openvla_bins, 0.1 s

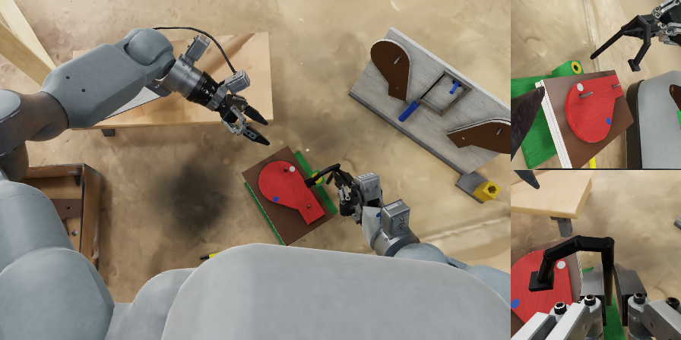R 175 5 981, -33 -57 75, 93 -32 17, 10. L 27 -78 981, 81 51 31, 2 50 -87, 100. Camera 1190, 0 -20 -98

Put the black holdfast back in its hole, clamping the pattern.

122 128 128 135 129 122 0 128 128 128 128 128 128 253
